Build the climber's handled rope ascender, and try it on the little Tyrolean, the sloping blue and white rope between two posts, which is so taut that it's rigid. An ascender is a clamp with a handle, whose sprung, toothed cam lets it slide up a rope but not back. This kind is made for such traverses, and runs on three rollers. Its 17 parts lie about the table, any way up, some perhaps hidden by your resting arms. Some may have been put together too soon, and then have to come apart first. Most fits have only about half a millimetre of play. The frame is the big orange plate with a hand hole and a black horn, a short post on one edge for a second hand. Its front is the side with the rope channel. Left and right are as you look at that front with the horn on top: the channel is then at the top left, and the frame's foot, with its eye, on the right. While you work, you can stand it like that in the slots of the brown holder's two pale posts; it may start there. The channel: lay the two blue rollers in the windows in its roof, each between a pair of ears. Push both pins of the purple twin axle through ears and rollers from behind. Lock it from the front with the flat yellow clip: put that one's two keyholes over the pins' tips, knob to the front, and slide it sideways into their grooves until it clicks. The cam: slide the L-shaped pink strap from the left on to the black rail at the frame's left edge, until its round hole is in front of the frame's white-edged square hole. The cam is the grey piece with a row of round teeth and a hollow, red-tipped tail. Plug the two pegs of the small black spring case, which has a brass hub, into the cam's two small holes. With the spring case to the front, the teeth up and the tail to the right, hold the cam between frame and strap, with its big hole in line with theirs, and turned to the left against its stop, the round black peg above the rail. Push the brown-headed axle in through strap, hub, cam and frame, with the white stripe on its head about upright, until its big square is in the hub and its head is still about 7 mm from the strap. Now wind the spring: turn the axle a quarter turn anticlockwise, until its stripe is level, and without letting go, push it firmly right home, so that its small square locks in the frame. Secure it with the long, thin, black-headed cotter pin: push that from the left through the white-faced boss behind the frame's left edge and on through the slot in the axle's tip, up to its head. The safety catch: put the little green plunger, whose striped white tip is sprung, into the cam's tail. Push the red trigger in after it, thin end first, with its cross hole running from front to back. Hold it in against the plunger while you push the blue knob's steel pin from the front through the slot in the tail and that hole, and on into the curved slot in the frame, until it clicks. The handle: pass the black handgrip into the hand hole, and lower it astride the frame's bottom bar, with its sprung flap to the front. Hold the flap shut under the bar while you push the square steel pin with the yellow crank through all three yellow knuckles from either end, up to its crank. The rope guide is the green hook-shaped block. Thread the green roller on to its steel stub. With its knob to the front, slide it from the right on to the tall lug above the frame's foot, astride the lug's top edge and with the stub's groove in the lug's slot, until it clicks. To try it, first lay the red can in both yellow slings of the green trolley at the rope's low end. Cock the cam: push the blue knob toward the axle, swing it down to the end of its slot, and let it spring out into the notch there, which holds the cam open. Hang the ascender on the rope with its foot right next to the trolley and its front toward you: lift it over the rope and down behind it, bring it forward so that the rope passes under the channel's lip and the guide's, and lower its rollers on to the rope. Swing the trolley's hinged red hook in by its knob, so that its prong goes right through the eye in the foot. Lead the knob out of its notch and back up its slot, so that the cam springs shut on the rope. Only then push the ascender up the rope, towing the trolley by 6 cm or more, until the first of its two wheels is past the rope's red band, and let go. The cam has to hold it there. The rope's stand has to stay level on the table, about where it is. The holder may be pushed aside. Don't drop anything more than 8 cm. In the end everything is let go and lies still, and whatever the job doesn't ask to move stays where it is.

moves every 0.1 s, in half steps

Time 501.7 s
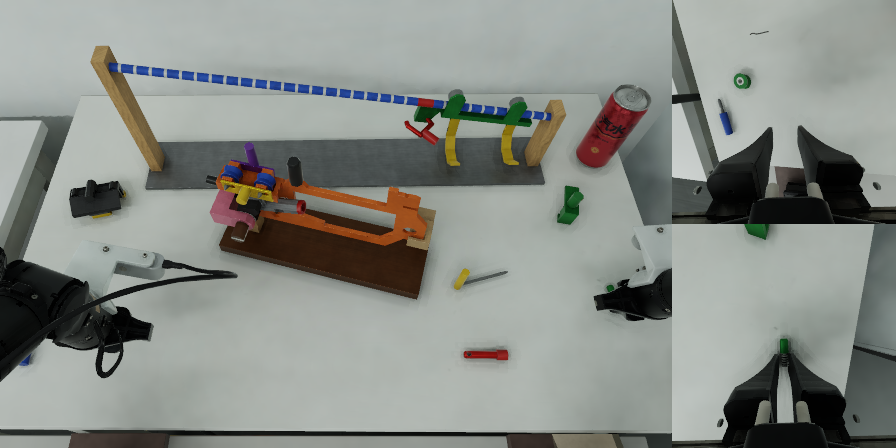C560 R599674317496596526600501509008 L419661303480596517597522491029

R500500500500500500490
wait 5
R492490493495498503496
R486480487492496506496
R488464490494498506496
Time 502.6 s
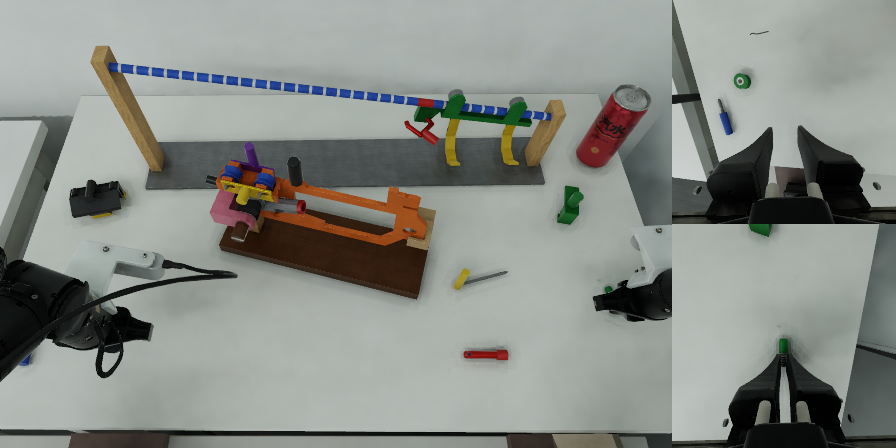C560 R597673316494597524599504510005 L419661303480596517597522491029

R499452498
R511450508504502495496
R517456511507504492496
R514468509506502494496
